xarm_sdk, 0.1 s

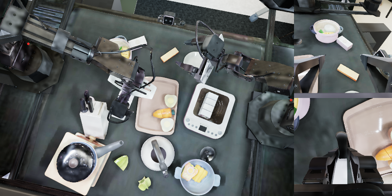R 14 -66 82, 0 -2 -100, 21 98 -2, 17. L -123 71 154, -26 -86 -45, -97 21 15, 61. Camera 160 13 759, -18 -4 -98, -22 98 0
right.set_servo_cartesian([14.2, -66.3, 81.8, -179.0, 0.3, 168.1])
right.set_gripper_position(237)
left.set_servo_cartesian([-122.9, 70.5, 153.5, 161.7, -61.8, -86.2])
left.set_gripper_position(850)

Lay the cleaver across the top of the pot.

right.set_servo_cartesian([13.1, -64.5, 83.9, -179.4, 0.2, 167.9])
right.set_gripper_position(21)
left.set_servo_cartesian([-122.9, 70.4, 153.7, 161.7, -61.8, -86.2])
